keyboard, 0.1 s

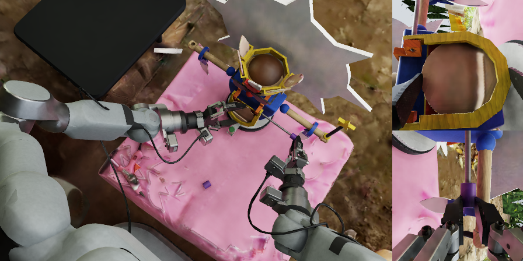R 278 1102 267, 23 47 85, 31 -86 40, 16. L 135 1163 364, 96 17 20, -13 97 -21, 88. Camera 1275, 0 97 26, 100 0 0

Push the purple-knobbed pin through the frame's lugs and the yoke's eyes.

R> a1 x16 L> x41
